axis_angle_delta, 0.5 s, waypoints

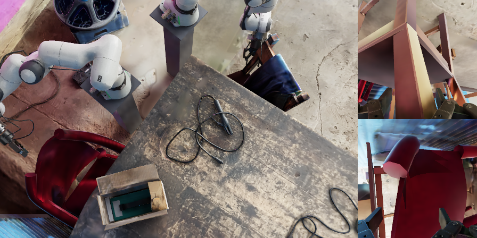R -135 -855 -75, 91 -1 -42, -42 1 -91, 88. L 420 434 -326, 41 -64 -65, 84 54 0, 70. Camera 671 -555 2015, -15 18 -97, 75 66 0

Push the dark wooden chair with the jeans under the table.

right position: 0.0 0.0 0.0
left position: 0.3 -4.6 0.2; rotation: -0.78 -0.44 -0.45 3.8; gripper: 7.0
